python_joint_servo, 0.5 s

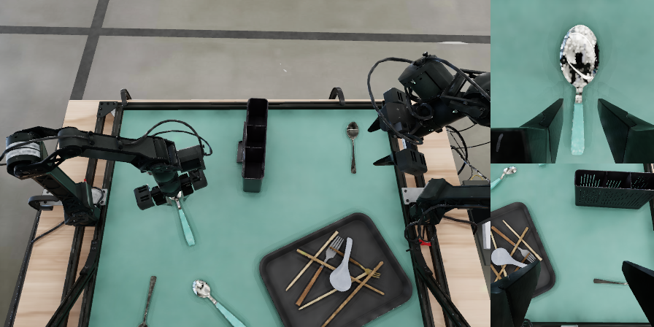R joints -39 60 79 -83 -20 -33, 78 -266 296, -1 53 -85, 100 0 -2, 80. L joints 17 92 47 -45 10 -96, 41 217 39, -16 -6 -99, 37 -93 -1, 32. Camera -298 21 1016, 42 0 -91, 0 -100 -1
right.servo_j([-0.677, 1.053, 1.382, -1.445, -0.356, -0.581])
right.gripper.move(0.080)
left.servo_j([0.295, 1.611, 0.826, -0.780, 0.171, -1.668])
left.gripper.move(0.032)

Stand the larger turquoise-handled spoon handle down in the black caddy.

left.servo_j([0.279, 1.661, 0.782, -0.684, 0.170, -1.687])
left.gripper.move(0.031)
